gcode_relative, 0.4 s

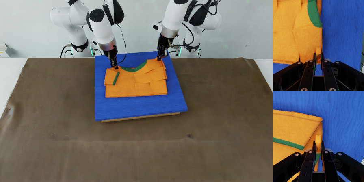R 320 -128 111, -2 16 -99, -99 -11 1, 12. L 305 122 167, 1 -14 -99, -99 -10 0, 12. Camera 1036 -40 884, -57 3 -82, 2 100 2

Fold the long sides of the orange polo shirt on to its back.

T1 G91 G1 X0.0 Y0.0 Z0.0 A0.0 B0.0 C0.0 S26.6
T2 G91 G1 X-0.5 Y0.7 Z2.9 A0.1 B0.5 C0.2 S0.0
